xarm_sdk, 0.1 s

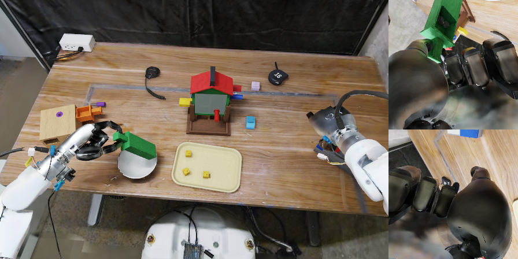R 438 -325 239, 28 -22 -93, -96 -15 -26, 35, tips 3 -135 244, 3 -180 244, 13 -139 144, 30 -147 140, 45 -146 122. L 411 250 211, 14 -93 -34, 98 17 -5, 14, tips -36 147 235, -38 170 235, -17 145 149, 0 151 138, 18 158 128. Camera 38 19 900, 52 2 -86, 4 -100 0
right.set_servo_cartesian([437.7, -324.6, 238.7, -164.7, -14.6, -85.2])
right.set_gripper_position(317)
right.move_thumb(2.7, -134.9, 244.1)
right.move_index(3.0, -179.6, 244.4)
right.move_middle(12.8, -139.4, 143.8)
right.move_ring(29.6, -146.9, 139.5)
right.move_little(45.4, -145.9, 122.3)
left.set_servo_cartesian([410.9, 250.5, 210.6, -171.6, 69.9, 107.7])
left.set_gripper_position(123)
left.move_thumb(-36.1, 147.0, 234.8)
left.move_index(-37.5, 170.0, 235.2)
left.move_middle(-16.8, 145.1, 148.8)
left.move_ring(-0.3, 151.4, 137.6)
left.move_little(18.2, 157.9, 127.7)

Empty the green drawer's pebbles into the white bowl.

right.set_servo_cartesian([437.9, -324.8, 238.8, -164.6, -14.5, -85.2])
right.set_gripper_position(322)
right.move_thumb(2.9, -135.5, 243.9)
right.move_index(3.2, -179.0, 244.2)
right.move_little(45.3, -146.0, 122.2)
left.set_servo_cartesian([405.7, 256.7, 200.3, -167.2, 76.9, 116.1])
left.set_gripper_position(5)
left.move_thumb(-36.3, 146.6, 235.1)
left.move_little(18.1, 158.0, 127.6)
